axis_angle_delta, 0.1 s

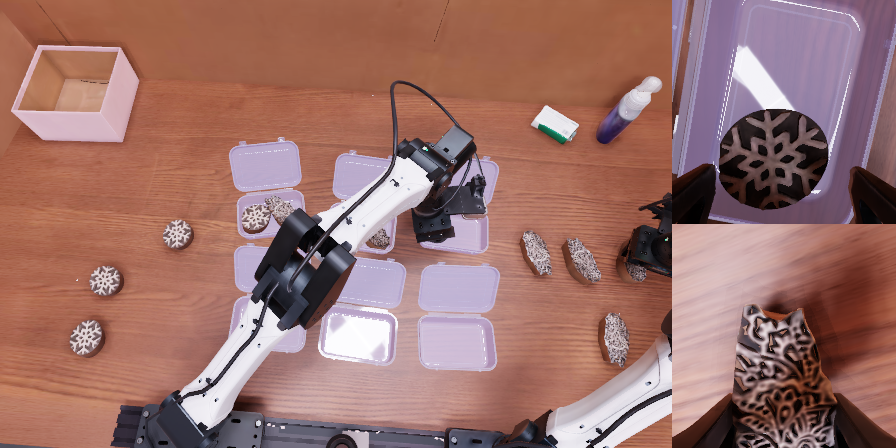R 362 -532 30, 15 -5 -99, -30 -95 0, 43. L 399 -135 51, 3 -34 -94, -99 -11 1, 65. Camera 44 42 803, 41 2 -91, 8 -100 1

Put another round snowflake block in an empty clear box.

right position: 0.1 -0.1 4.6; rotation: -0.59 -0.80 -0.12 3.9; gripper: 0.0
left position: 0.7 2.8 5.2; rotation: -0.27 -0.95 0.13 3.3; gripper: 8.6
